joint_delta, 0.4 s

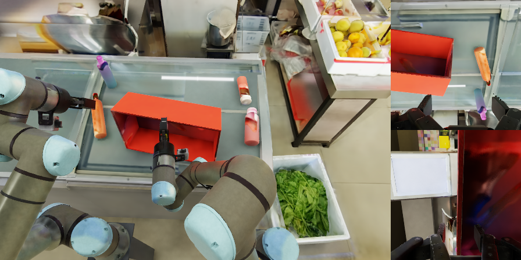R joints 140 -66 126 -228 -132 -78, 411 107 280, 98 12 -16, -17 4 -98, 47. L joints 72 -127 111 -104 -83 -14, 372 366 439, 51 -2 -86, 3 100 -1, 87. Camera -90 -43 1056, 53 3 -85, 5 -100 0

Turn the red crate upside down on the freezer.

R477517478501522492499
